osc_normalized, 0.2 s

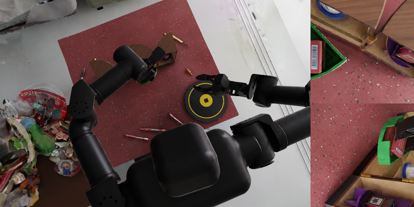R 305 -251 143, 53 63 -57, 76 -64 0, 39. L 439 -42 138, 11 -15 -98, -91 -40 -4, 33. Camera 138 42 1349, 12 -5 -99, -38 -92 0

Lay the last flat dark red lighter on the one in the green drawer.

[0.000, 0.000, 0.000, 0.000, 0.000, 0.000, 0.17, -0.001, 0.003, -0.039, 0.000, 0.000, 0.000, 0.67]
